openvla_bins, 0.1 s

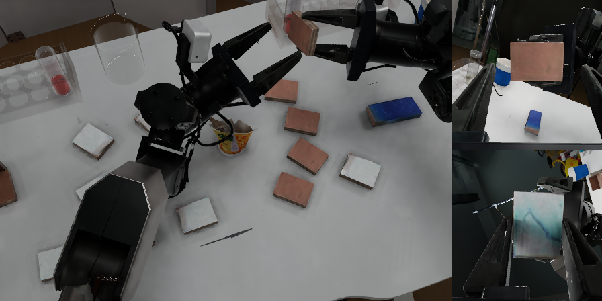R 117 -162 676, -99 -14 7, -6 76 65, 40. L 69 -145 670, 82 -57 -6, 38 62 -69, 78. Camera 741, 0 -44 -90

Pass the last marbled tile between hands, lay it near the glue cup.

128 128 128 128 128 128 0 128 128 128 128 128 128 213
